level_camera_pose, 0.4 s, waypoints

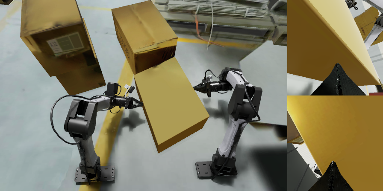R 273 777 558, -95 28 11, 20 86 -46, 0. L -30 808 473, 98 19 -6, 12 -81 -57, 0. Camera 940, -2 83 55, 100 2 0
R568694390405528511520586454000 L493702368598519494512419443000

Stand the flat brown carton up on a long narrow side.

R564691394402518510512588454000 L502695374599512491500436423000
